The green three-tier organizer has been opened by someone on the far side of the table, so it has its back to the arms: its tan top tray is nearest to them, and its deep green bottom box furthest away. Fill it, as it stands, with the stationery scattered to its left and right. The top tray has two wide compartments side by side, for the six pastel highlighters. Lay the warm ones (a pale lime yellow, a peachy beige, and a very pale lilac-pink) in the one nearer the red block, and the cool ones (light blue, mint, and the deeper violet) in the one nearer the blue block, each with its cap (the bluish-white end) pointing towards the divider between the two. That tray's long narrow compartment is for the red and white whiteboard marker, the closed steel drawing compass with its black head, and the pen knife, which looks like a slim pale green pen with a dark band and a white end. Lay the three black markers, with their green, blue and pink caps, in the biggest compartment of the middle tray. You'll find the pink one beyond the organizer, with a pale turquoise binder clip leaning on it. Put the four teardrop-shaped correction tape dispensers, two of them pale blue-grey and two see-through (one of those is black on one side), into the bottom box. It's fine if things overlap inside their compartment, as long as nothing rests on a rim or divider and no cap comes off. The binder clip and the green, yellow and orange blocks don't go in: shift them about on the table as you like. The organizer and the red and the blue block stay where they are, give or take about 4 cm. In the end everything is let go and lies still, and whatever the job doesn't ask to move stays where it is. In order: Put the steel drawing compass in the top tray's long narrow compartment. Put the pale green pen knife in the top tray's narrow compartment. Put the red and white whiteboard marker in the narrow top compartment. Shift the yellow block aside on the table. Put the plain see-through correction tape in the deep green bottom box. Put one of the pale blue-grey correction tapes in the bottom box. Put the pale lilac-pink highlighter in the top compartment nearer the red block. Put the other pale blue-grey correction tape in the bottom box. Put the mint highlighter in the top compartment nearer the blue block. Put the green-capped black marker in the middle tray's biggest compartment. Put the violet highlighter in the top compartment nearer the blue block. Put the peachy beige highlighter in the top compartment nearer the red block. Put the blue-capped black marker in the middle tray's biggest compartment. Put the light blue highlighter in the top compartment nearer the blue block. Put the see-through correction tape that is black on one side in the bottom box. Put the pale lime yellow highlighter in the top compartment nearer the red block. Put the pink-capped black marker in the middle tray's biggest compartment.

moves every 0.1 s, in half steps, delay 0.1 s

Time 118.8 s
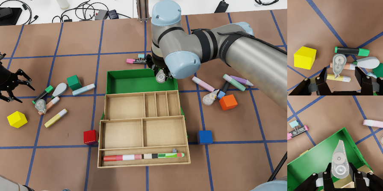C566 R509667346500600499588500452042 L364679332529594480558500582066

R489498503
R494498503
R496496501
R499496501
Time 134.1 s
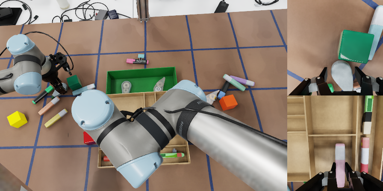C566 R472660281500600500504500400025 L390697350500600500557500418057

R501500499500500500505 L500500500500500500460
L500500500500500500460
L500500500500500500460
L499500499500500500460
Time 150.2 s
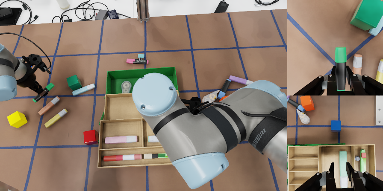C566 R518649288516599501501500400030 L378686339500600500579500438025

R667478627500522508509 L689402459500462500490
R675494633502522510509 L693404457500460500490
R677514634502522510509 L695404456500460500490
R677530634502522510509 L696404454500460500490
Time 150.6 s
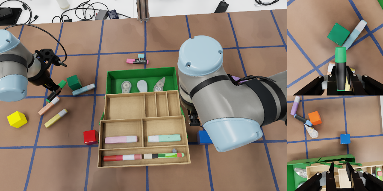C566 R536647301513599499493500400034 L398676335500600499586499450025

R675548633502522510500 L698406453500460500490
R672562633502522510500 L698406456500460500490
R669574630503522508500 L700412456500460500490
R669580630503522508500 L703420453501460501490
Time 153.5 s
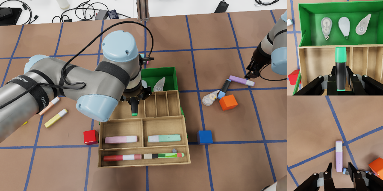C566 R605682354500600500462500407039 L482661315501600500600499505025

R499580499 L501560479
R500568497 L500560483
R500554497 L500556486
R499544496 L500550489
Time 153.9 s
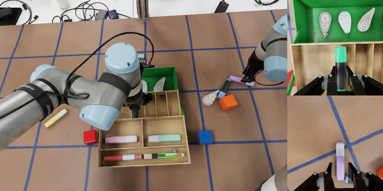C566 R605692355500600500462500407039 L483668312501600500600499505025

R499532496 L500538492
R499520496 L499526493
R500514497500498500460 L500518494499500501514
R499508499500498500460 L499512496499500501507
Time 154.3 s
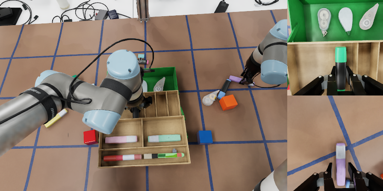C566 R605696355500600500462500407039 L483672311501600500600499505025

R499506499500498500460 L500510497499500501507
R499504499 L499508499499500501507
R500504497499500499473 L499506499499500501507
R499502496499500499477 L499504499
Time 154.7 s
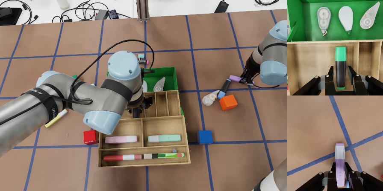C566 R605696355500600501463501407022 L483673311500600500600500505032

R499502496499500499477
R499502496499500499477
R499502496
R499502496
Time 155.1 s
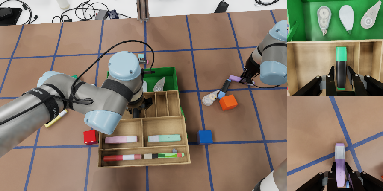C566 R605696355501600501463501407022 L483674311500600499600500505032

R500502497
R499490496 L501486501
R499476496 L501472501
R487450490499488501490 L501438501
R477426486500476500490 L501408501
R455408475501446501490 L479376504501504499500
R433402460501422501490 L456354507501508499500
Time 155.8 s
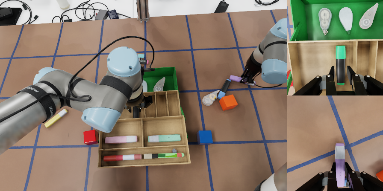C566 R604692353500600500467500406022 L483668311500600499600500505032

R415402447500400500490 L405382516501520499500
R403404436500388500490 L363418522501528499500
R396404432500380500490 L331464527501536499507
R393404429500376500490 L308498530500540500507
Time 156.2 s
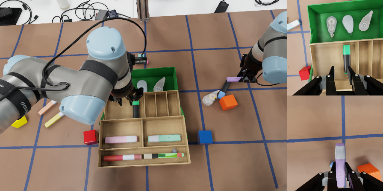C566 R593679347500600500510500401022 L471653313500600499600500496032

R392404427500374500490 L298522529500544500507
R392404427500374500490 L294534530500544500507
R390406426500374500490 L291544530500546500500
R389408427500372500490 L291548530501546499500
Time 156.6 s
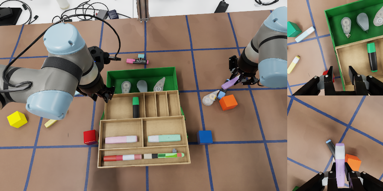C566 R582670339500600500553500415022 L450655316500600499598500480039

R388412426500372500490 L291554530501546499500
R386418425500372500490 L291558530503546500500
R383424422500372500490 L292562529503544500500
R382432420500372500490 L294566530501544501500
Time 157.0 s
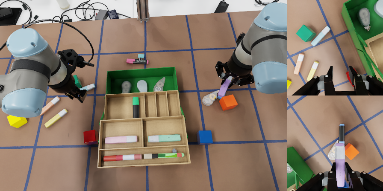C566 R567658330500600500592500460022 L422662321500600500592500460039

R380440419500370500490 L295570529500544500500
R378446416500370500490 L295574529500546500500
R376454415501370501490 L309570526500542500500
R375462413501370501490 L322566524500540500500
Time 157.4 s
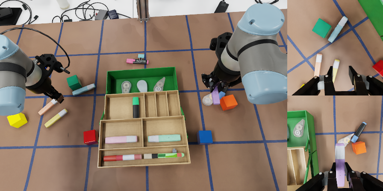C566 R552651320500600499599500513022 L397671324500600500583500444039

R373470412501372501490 L359552518500532500500
R372478411500372500490 L391540514500524500500
R369484411500372500490 L428526511500516500500
R369490411500372500490 L456514507500510500500
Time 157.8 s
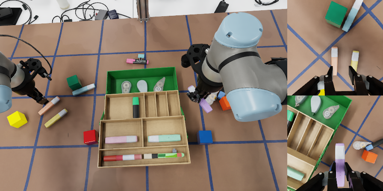C566 R537648310500600500578501562022 L381677326500600499575500433039

R369492411501372499490 L477508506
R369494411501374499490 L489504503
R379496415500382500490 L494502503
R388496420500390500490 L496500501
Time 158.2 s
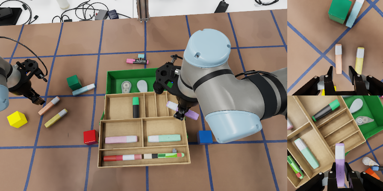C566 R521648300500600500536500593022 L379678327500600499573499432039

R409496436500412500490
R430498451500432500490
R454496469500456500490
R473496482500474500490
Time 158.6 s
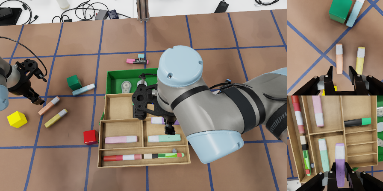C566 R511648292500600499501501600022 L378678327500600499573500432039

R484496490500486500490
R493496496500494500490
R496496499
R497496500
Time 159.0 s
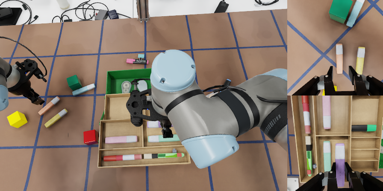C566 R509648291500600499496501600022 L378678327500600499573500432039

hold
hold
hold
hold
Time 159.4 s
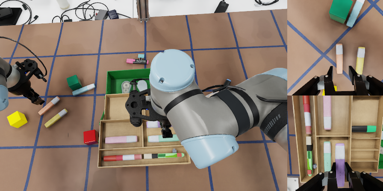C566 R509647291500600499496501600022 L378678327500600499573500432039

hold
R501512501 L500510500
R501524501501504501490 L501522501
R501540501 L501548501500498500500
R503554500 L503574500
R503558500 L501586499
R501560499 L501590499
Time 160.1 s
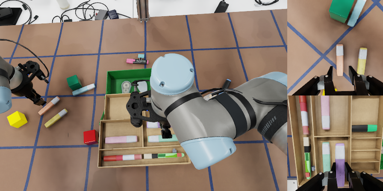C566 R509652291500600500497500600022 L378683327500600500573500432039

R501554499 L501580499
R501548499 L501568499
R501536499 L501556499
R500524500 L500546500
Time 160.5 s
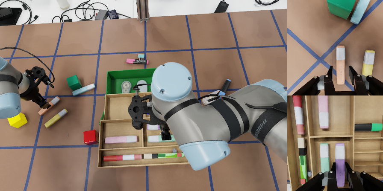C566 R509658291499600500497500600022 L378692327500600500574500432039

R500514500 L500532500
R500508500 L499522499
R501506499499500499514 L500514497500500500461
R501506499499500499507 L500510497500500500461
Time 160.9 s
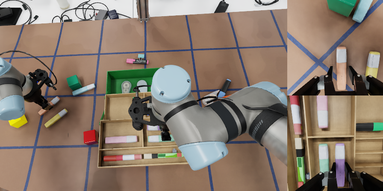C566 R509659291499600500497500600022 L378696327500600500574500432039

R501504499500500500507 L500506497500500500461
R501502499500500500507 L501506499
R501502499500500500505 L500504500500500500469
L500502500500500500477
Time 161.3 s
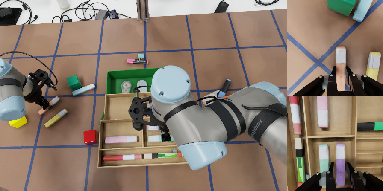C566 R509660291500600500497500600029 L378696327500600500574500432023

L501502499499500499477
L500502497499500499477
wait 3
R499486501 L501488499
R499472501 L500474497
R503442503500498500500 L517446491500504500490
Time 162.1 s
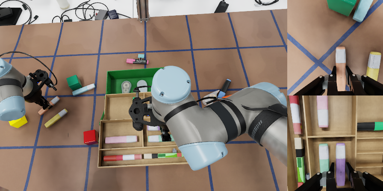C566 R509659291500600500497500600029 L378696327500600499574499432023

R507416507 L532418487500508500490
R544414532500484500500 L572396473501518501490
R581420557500472500500 L609384458501528501490
R617442584500458500512 L637378446501534501490
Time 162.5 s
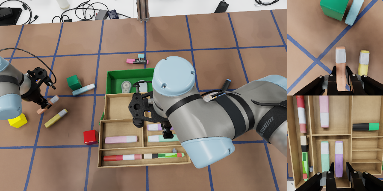C566 R511652293500600500495500600029 L382688325500600499571499430023

R642462601500448500512 L655376436500538500490
R655490610500444500512 L665374432500542500490
R662510615500440500512 L669372428500542500490
R662534615500440500500 L672372428500544500490
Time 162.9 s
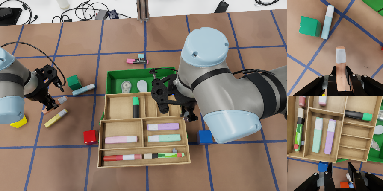C566 R529647305500600500473500596041 L402672318500600500558499419023

R659554615500440500500 L673370426500544500490
R658570613500440500500 L675374428500544500490
R655584610500440500500 L678380425500544500490
R652594608500442500500 L683396422501544501490
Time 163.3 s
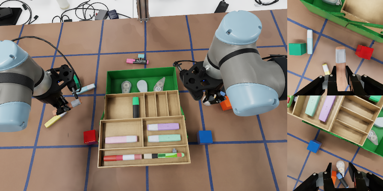C566 R548653320500600500450500586041 L423657309500600499542499409023

R652602605500442500500 L689410419501544501490
R651604603500442500500 L694434416501546501490
R651606603500442500500 L699452415500546500490
R639598598500446500500 L689474419500544500490
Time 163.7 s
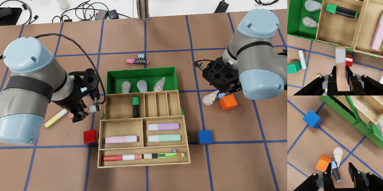C566 R566665332500600500430500572041 L446648300500600499525499403023

R628590592500450500500 L678492425501540499490
R602572573500460500500 L644502439500532500490
R578556557500470500500 L611508452500524500490
R551538536500480500500 L572506470500516500490
